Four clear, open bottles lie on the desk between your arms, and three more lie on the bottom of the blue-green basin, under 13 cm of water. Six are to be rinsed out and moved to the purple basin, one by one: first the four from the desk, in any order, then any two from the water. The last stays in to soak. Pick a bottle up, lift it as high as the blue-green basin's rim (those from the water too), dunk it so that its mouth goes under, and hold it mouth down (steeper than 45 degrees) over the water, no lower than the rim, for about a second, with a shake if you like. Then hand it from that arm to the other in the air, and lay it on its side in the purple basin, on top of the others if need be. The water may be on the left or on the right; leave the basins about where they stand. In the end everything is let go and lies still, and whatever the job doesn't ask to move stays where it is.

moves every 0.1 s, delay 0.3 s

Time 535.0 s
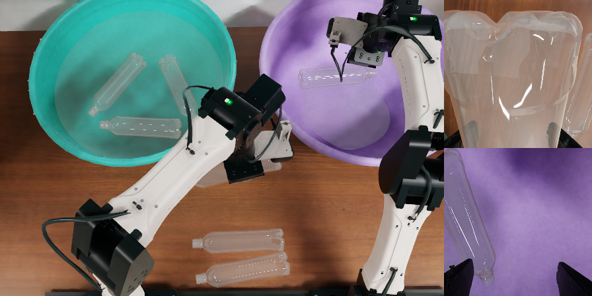C569 R574685389487583554519449584063 L507684311512599500520497402049

R499484498503500502500 L501484502502499495490
R500486499503500501500 L500488501502499496490
R500491499 L500492500
R500497500 L500497500
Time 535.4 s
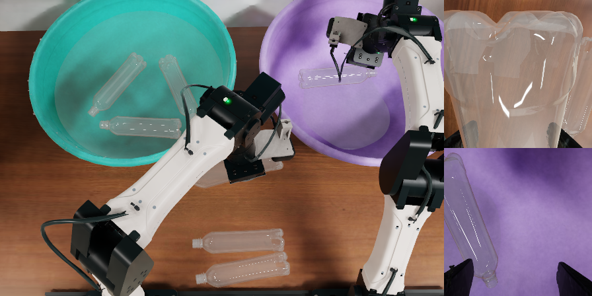C569 R573684389486583554521449583063 L508681311516599500520497402049

hold
R500503500
R500503500
R501503500
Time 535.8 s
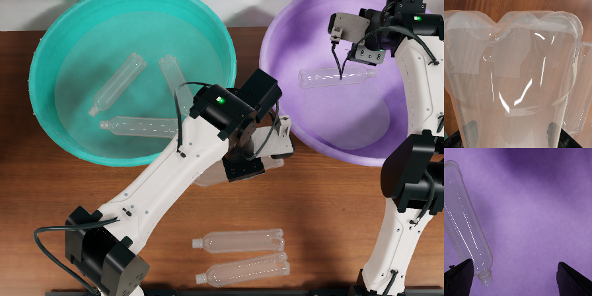C569 R573681389485581556521447582063 L508679311518598501520497402049

R501503500
R500503500
R500503500
R501503500
R501502500
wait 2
R491499496499500505528 L496489507501497499490
R482496492499500510528 L492478514503494498490
R475492488499500515516 L489471521504492496490
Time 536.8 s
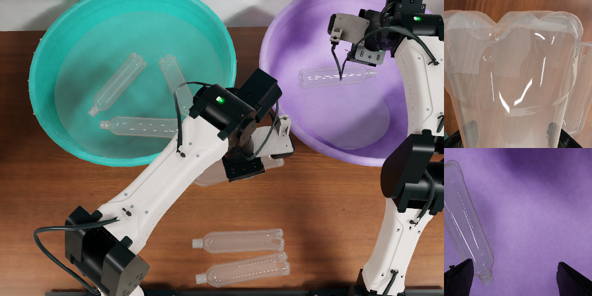C569 R573681389485582556521448582063 L508679311518598501521498402049

R470484487500500517500 L489472522504492496490
R466478487501500518500 L488475523503492496490
R464478487500500519500 L489479524503493495490
R464481486499500519500 L489484527502493495490
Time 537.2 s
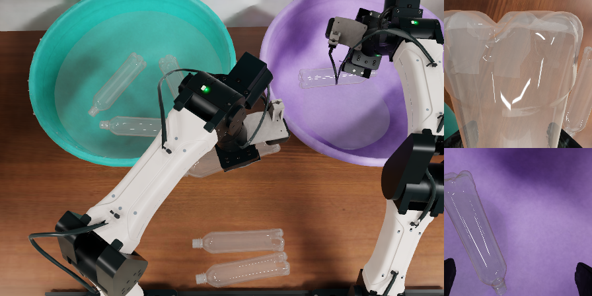C569 R570684386479582553527452584090 L505670316521597507527501404049

R464483485499500519500 L489487528501494494490
R465483485498500519500 L489491531501495492490
R464483484498500520500 L489495533502496491490
R465482485498500520500 L489500535503497489490
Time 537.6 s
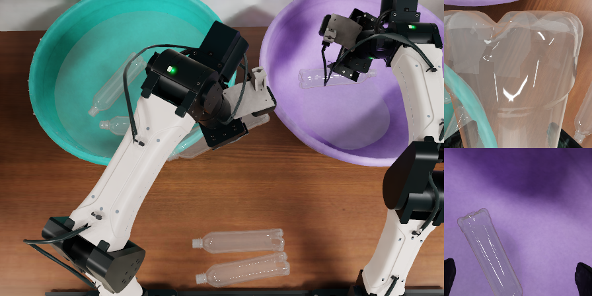C569 R561680382466577553535458584090 L499659325527595517537506407049

R465482484497500520500 L491503537504497488490
R465482484497499521500 L490509536503497486490
R465482484497499521500 L491516534501498485490
R466483483496498521500 L491523531500498484490
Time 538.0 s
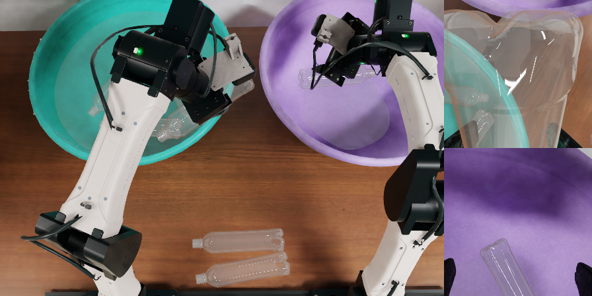C569 R552677379454571553543466584090 L493653337535590527547508412049

R466483482496498521500 L492522530501497483490
R465483482495498521500 L493524527500497482490
R465482481495498521500 L493521525500496480490
R466482481494498521500 L494524522500497480490
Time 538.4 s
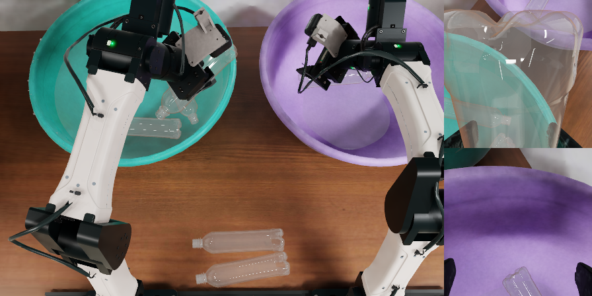C569 R542674375440561552549477584090 L487655353548578540556508417049

R467483481494498520500 L495527520499498480490
R468484481493498519500 L498534513498500483490
R468485480493497519500 L500541509496501486490
R468484480493498518500 L503551501494502491490
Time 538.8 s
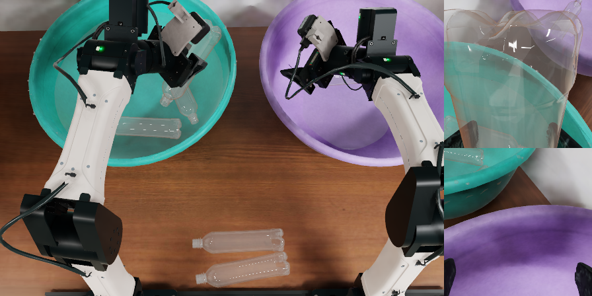C569 R534671371430550551552487585090 L483660364558566548561504421049

R469485480492498518500 L504556497493502494490
R470485480492499517500 L504548495492502496490
R471486480491499517500 L503535495492502498490
R471487481491499516500 L503522496495501498490
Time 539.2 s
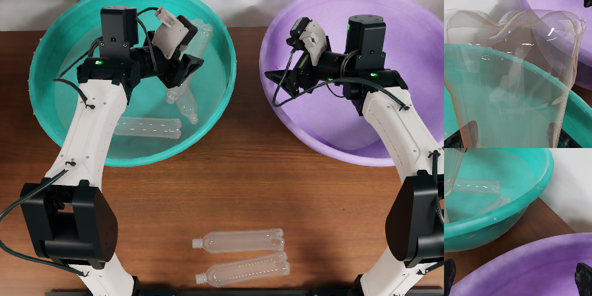C569 R524667367422538549552497585090 L482667369565556552563500422049

R472488481491499516500 L503518497496501499490
R472489482491500516500 L501506495495502497490
R473489482491500517500 L499492495495503496490
R473489483490500517500 L498477497497503494490
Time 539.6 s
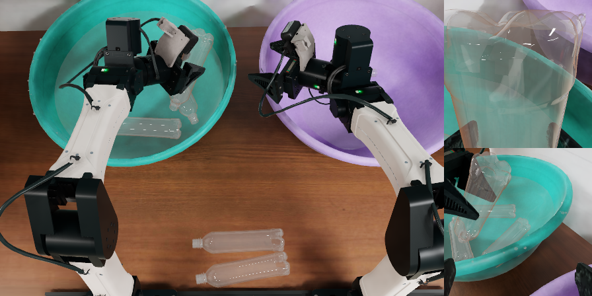C569 R515663363416526547551508586090 L482673369566556551563497422049

R474490485489500516500 L497463502502503493490
R475491487489500516500 L498461501502504493490
R475491488490500517500 L499461500501504493490
R475493490489500517500 L499459501502504493490
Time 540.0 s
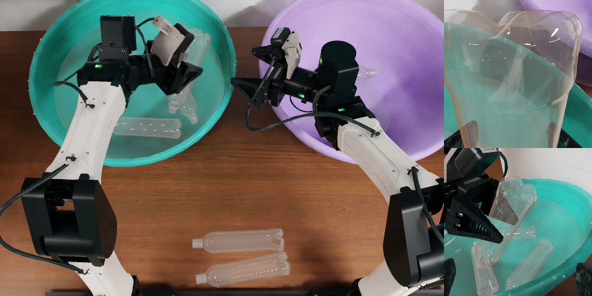C569 R506659357411512545546519587090 L481670367568556547562491422049

R475497493487500516500 L499462501501504493490
R474502498486500515500 L498466501500504493490
R473507503486500513500 L498467502500504492490
R472513511487501509500 L498466502500504492490
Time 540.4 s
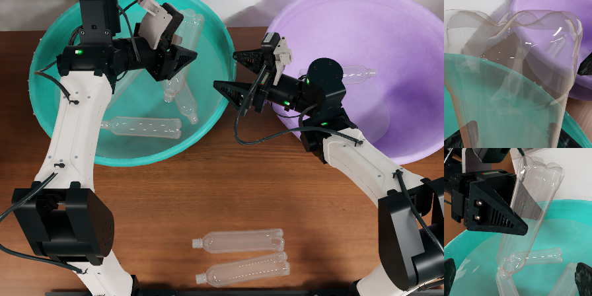C569 R497653351409496541538528588090 L479655367572551547559489420049

R472511516489502506500 L499465501500504492490
R470504521493503503500 L501478502500504494490
R468495523497503503500 L502491502500503496490
R469495523499503502500 L502503502499502498490
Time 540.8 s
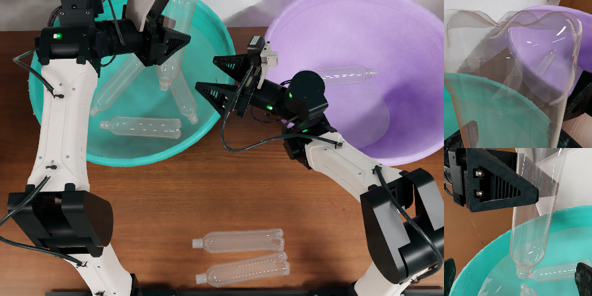C569 R488652349408488538531540586090 L477643367576546545557485419049

R472500522498504500500 L502507503
R477504520498504500500 L502507503
R485503517499504500500 L501507503
R487503515499503500500 L501506503
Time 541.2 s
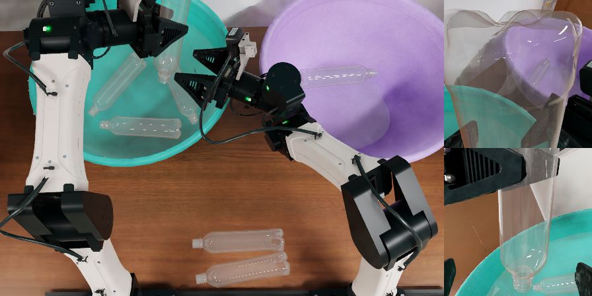C569 R478650353408486538529543585090 L477637366579542545555485418049

R487504515499503499500 L501503502
R486504514499503499500
R486505513
R487505513
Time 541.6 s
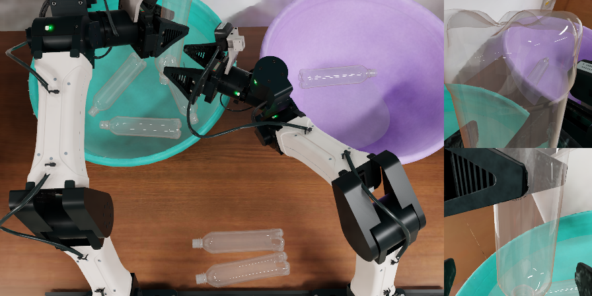C569 R474650356409487539530544585090 L477639367579543543554483418049

R487505512
R487506512
R489506511
R492506511
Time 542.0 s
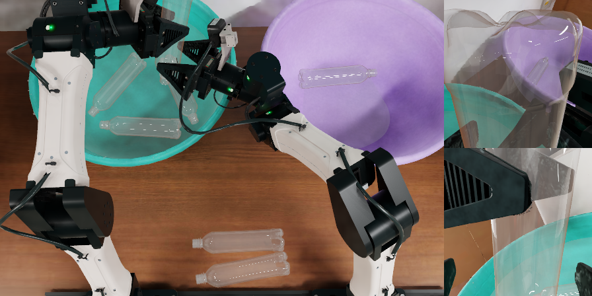C569 R471649357409487539530545584090 L478639367579543543554482418049

R494507510
R495507509
R495507509
R495507509
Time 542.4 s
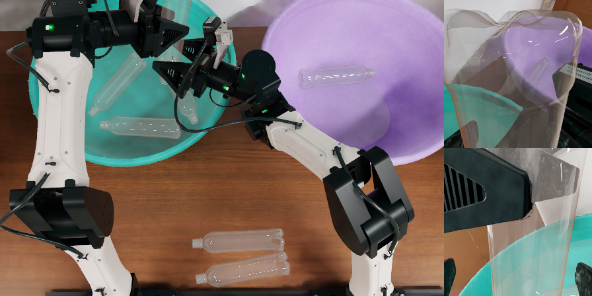C569 R469649358409487539530545584090 L478639367579542543554483418049

R496507507
R498504504
R499500502
hold
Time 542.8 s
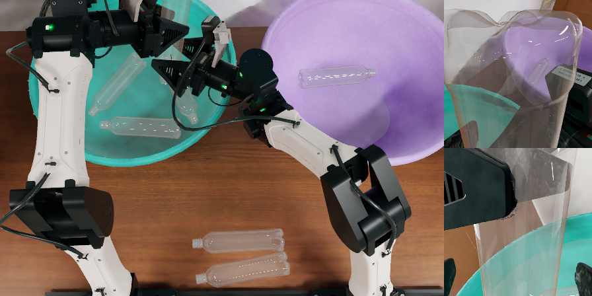C569 R469650360409488540531545584091 L478639367579542543554483418049

hold
hold
hold
hold
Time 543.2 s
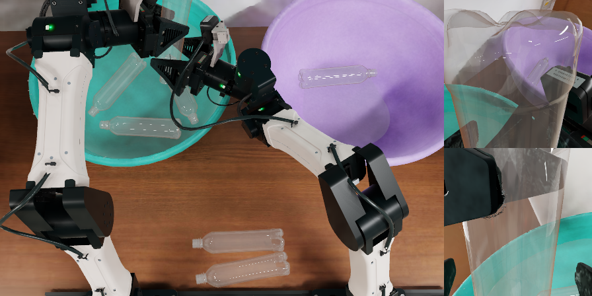C569 R468651361410488541532545583091 L478639367579542543554483418049

R499501499500500500460
R500501499500500500460
R500501499500500500460
R500501500500500500460
R500501500500500500460
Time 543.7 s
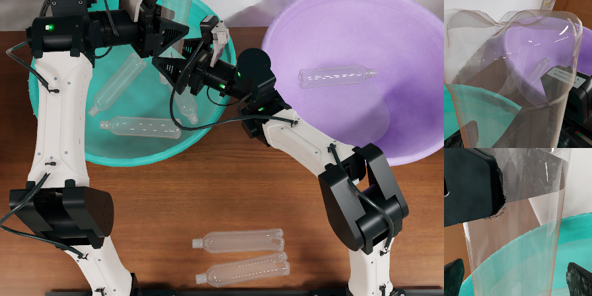C569 R468650361410488541532544584067 L478639367579542543554483418049

R501501500500500500460
R501501500500500500460
R500501500500500500460
hold
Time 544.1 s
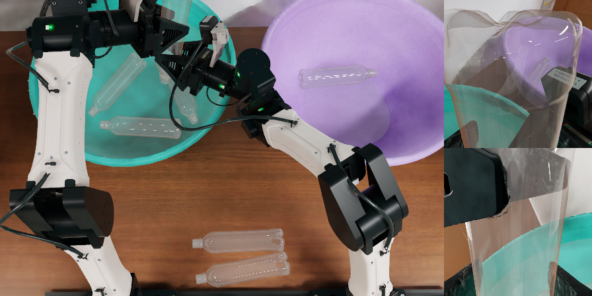C569 R468650360410488541532544584049 L478639367579542543554483418049

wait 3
L500500499500500500520
L500501500500500500520
L500500500500500500517
hold
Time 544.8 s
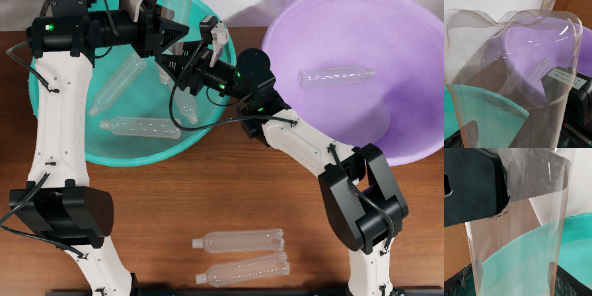C569 R468650360410488541532544584049 L478639367579542543554483418050

hold
hold
hold
R514503503501500496490 L490496493
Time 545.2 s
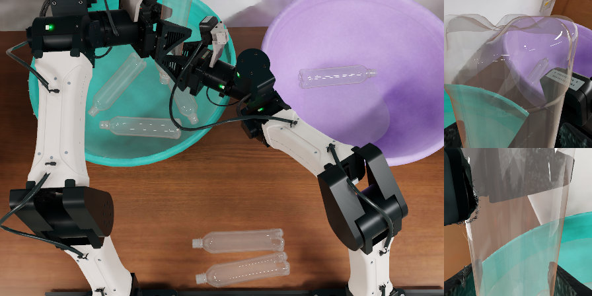C569 R468651360410488541532544584049 L478639367579542543554483418067

R528506507502501492490 L480491487
R539505504503500485490 L476491477500501503500
R549494501507500481490 L478488471504502506500
R550474493513497481490 L492493466506505509500
R547462488517494481490 L501496462507506512500
R545464487518492481490 L506505461506506514500
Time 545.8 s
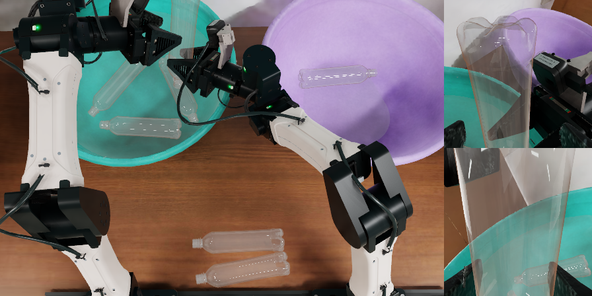C569 R475661364410503544540545580049 L472641363579547541555477420067

R544465490519492482490 L508514464504506515500
R544465492519492483490 L512520465502507516500
R544465492520492483490 L513522465501507516500
R545472494519493482490 L512521465501507517500
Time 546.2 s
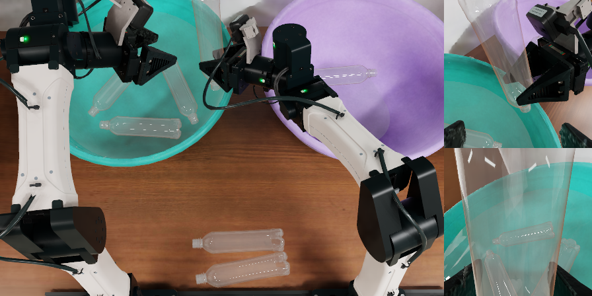C569 R491662363412525541548534581049 L472641353576552538553483417067

R544474494519493482490 L511520465501507517500
R542475495519492482490 L510520465501507517500
R543476496519493482490 L509522465500507516500
R545482498519494481490 L507523465499506517500
